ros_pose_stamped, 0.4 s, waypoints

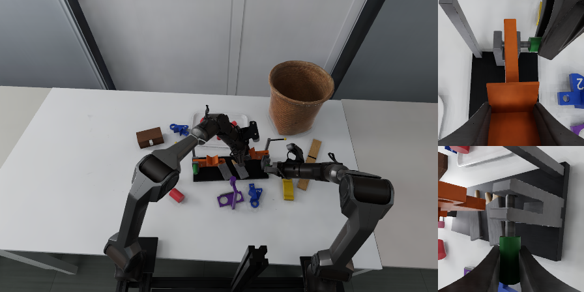R 346 -155 71, 29 75 -59, 18 -65 -74, 17. L 380 -65 121, 5 -53 -85, -99 -11 1, 36. Camera -141 24 937, 56 2 -83, 6 -100 2
right_pose: {position: {x: 0.3459, y: -0.1548, z: 0.0708}, orientation: {x: -0.892, y: -0.021, z: -0.174, w: 0.416}}
right_gripper: {position: 0.0169}
left_pose: {position: {x: 0.3799, y: -0.0652, z: 0.1207}, orientation: {x: 0.718, y: -0.639, z: 0.202, w: 0.189}}
left_gripper: {position: 0.0364}

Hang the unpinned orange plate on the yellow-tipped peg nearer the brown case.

right_pose: {position: {x: 0.3601, y: -0.1563, z: 0.0741}, orientation: {x: -0.893, y: -0.014, z: -0.184, w: 0.411}}
right_gripper: {position: 0.0145}
left_pose: {position: {x: 0.3802, y: -0.0649, z: 0.1209}, orientation: {x: 0.718, y: -0.638, z: 0.202, w: 0.188}}
left_gripper: {position: 0.0000}
